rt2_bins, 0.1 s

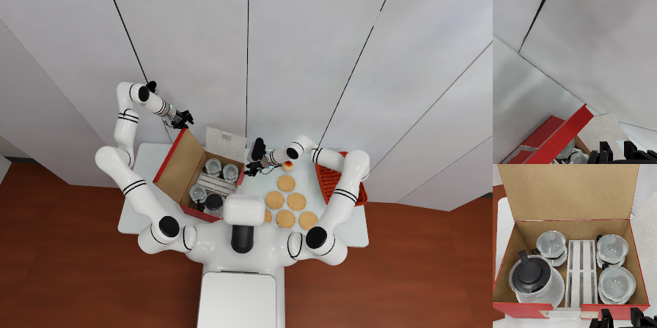R 369 4 232, 12 53 -84, 98 -22 0, 27. L 483 258 391, 31 -30 -90, 52 -75 42, 22. Camera -180 -20 1355, 46 3 -89, 7 -100 1

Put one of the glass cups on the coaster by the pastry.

0 128 135 122 125 128 129 171 128 128 128 128 128 128 164
